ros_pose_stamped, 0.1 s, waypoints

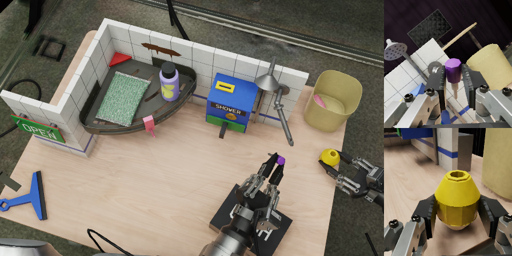R 547 -127 33, 43 89 -16, 90 -44 0, 45. L 429 5 195, 97 -21 12, -10 -82 -57, 18. Camera 83 78 994, 41 14 -90, 32 -95 0
right_pose: {position: {x: 0.5472, y: -0.1273, z: 0.0327}, orientation: {x: -0.647, y: -0.404, z: -0.549, w: 0.342}}
right_gripper: {position: 0.0453}
left_pose: {position: {x: 0.4285, y: 0.0054, z: 0.1953}, orientation: {x: -0.610, y: 0.263, z: -0.733, w: 0.148}}
left_gripper: {position: 0.0178}

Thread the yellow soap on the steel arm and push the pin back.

right_pose: {position: {x: 0.5377, y: -0.1305, z: 0.0627}, orientation: {x: -0.646, y: -0.405, z: -0.549, w: 0.341}}
right_gripper: {position: 0.0000}
left_pose: {position: {x: 0.4293, y: 0.0045, z: 0.1959}, orientation: {x: -0.611, y: 0.263, z: -0.732, w: 0.148}}
left_gripper: {position: 0.0000}
